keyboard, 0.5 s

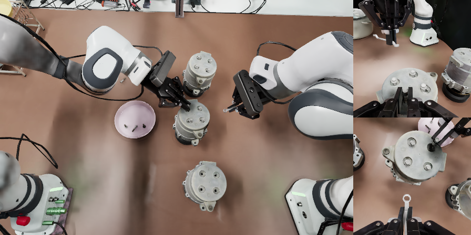R 204 608 279, -37 93 3, -32 -15 94, 7. L 41 616 296, 76 53 -39, -38 -13 -92, 13. Camera 838, 2 93 37, 100 -2 0

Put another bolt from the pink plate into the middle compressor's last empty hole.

R> x7 L> a2 f8 s3 x13
